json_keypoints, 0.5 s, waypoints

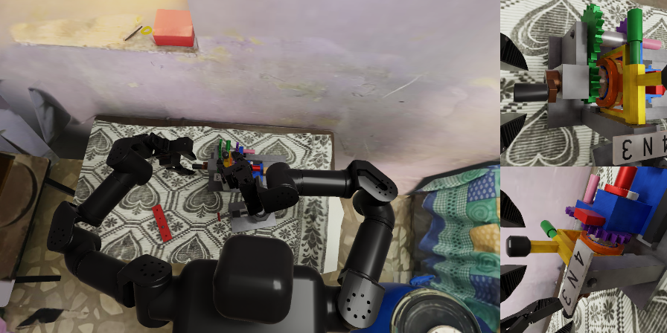R 431 104 222, 66 36 -66, -50 86 -3, 40. L 431 243 118, 0 -47 -88, -100 -1 0, 46. Camera 68 15 1243, 32 1 -95, 6 -100 1
{"right": {"points": [351.8, 60.1, 301.1, 445.8, 77.7, 222.7, 415.8, 129.4, 221.1]}, "left": {"points": [430.8, 300.0, 224.1, 398.5, 243.0, 118.3, 464.1, 243.6, 118.3]}}

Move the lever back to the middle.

{"right": {"points": [310.7, 38.4, 343.6, 405.3, 56.7, 266.0, 374.8, 108.6, 264.4]}, "left": {"points": [430.5, 338.6, 271.4, 397.7, 281.6, 165.7, 463.5, 282.6, 165.3]}}
